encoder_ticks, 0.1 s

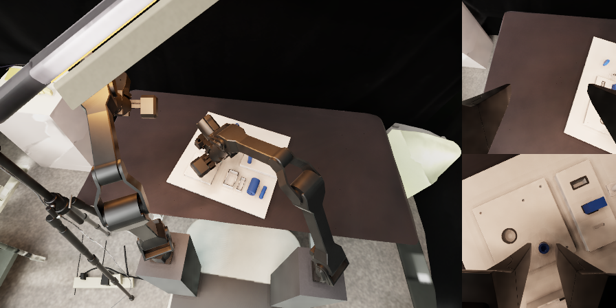R joints 50 126 101 -43 0 0, 327 142 60, 24 29 -93, 77 -64 0, 25. L joints 26 84 93 -65 11 16, 335 378 284, 58 7 -81, 12 -99 0, 79. Camera -165 42 848, 56 3 -83, 11 -99 3
2618,3484,3199,1555,2046,2048,25,2347,3003,3112,1306,2173,2229,79

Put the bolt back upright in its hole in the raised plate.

2619,3493,3169,1594,2048,2053,26,2347,3003,3111,1306,2173,2229,80
